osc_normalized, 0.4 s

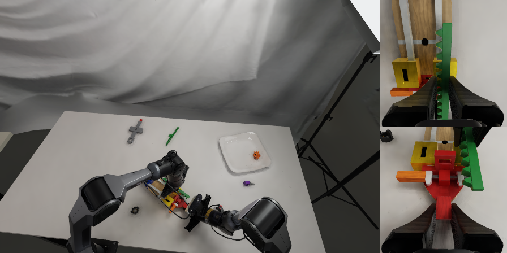R 213 -25 22, 38 67 -64, 87 -49 1, 18. L 275 34 75, 2 2 -100, 86 -51 1, 16. Camera -70 -37 919, 64 3 -77, 9 -100 3

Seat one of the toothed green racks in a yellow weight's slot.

[0.000, 0.000, 0.000, 0.003, 0.003, -0.002, 0.93, 0.003, -0.006, -0.056, 0.000, 0.000, 0.000, 1.00]
